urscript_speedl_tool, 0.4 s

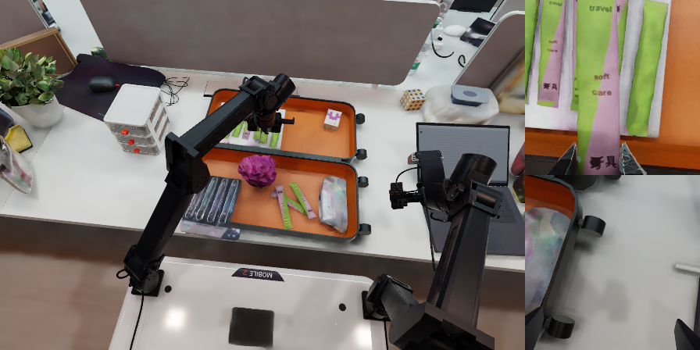R 387 655 354, -4 83 56, 100 0 7, 88. L 20 720 613, 0 92 39, 100 2 -5, 24. Camera 842, 2 85 52, 100 -2 0

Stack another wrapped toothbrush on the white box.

speedl(in_tool([0.000, 0.000, 0.000, 0.00, 0.00, 0.00]), a=5) # right
rq_move(0) # right
speedl(in_tool([-0.002, -0.028, 0.135, -0.07, -0.01, 0.07]), a=5) # left
rq_move(255) # left
